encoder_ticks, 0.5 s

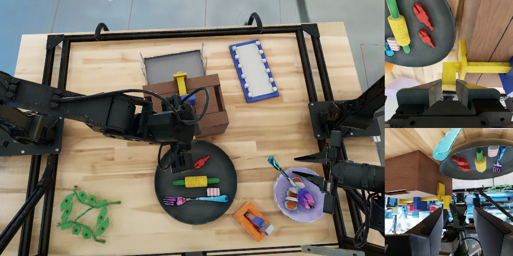R joints 76 78 50 -68 61 -84, -152 -265 177, 27 82 -50, -95 31 0, 29. L joints -4 105 82 -33 -11 -14, -56 -7 150, 7 -57 -82, 99 13 0, 21. Camera -201 -3 748, 27 -1 -96, -5 -100 0
2913,2937,2615,1269,2741,1098,29,2001,3243,2984,1671,1927,1884,21

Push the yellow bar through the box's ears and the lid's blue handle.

2913,2937,2615,1269,2741,1098,30,2006,3238,2977,1675,1929,1892,0
